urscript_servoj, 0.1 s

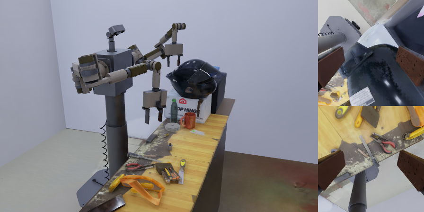R joints 12 44 -110 -81 -102 -87, 423 -339 264, -2 -12 -99, -48 -87 11, 84. L joints -36 14 -110 68 -120 4, 289 470 406, -1 0 -100, 69 72 -1, 84. Camera 935 -1682 872, -32 88 -34, 94 34 0
servoj([0.2020, 0.7722, -1.9113, -1.4178, -1.7748, -1.5199]) # right
rq_move(0) # right
servoj([-0.6237, 0.2389, -1.9118, 1.1794, -2.0900, 0.0740]) # left
rq_move(0) # left

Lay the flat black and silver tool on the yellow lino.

servoj([0.1124, 0.8612, -1.9069, -1.4970, -1.7586, -1.3084]) # right
